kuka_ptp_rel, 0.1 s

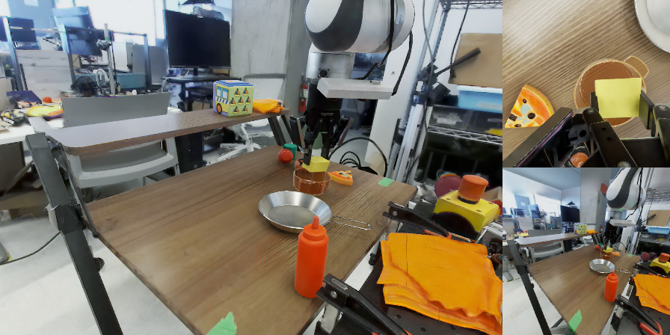R joints -11 25 -4 -124 4 149 11, 540 -137 78, -2 3 -100, 49 87 1, 41. Camera 256 412 292, 60 -70 -38, -74 -67 6

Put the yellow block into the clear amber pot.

PTP_REL {A1 -0.02, A2 0.06, A3 0.05, A4 -0.01, A5 -0.06, A6 0.08, A7 -0.27}
GRIP(1.0)
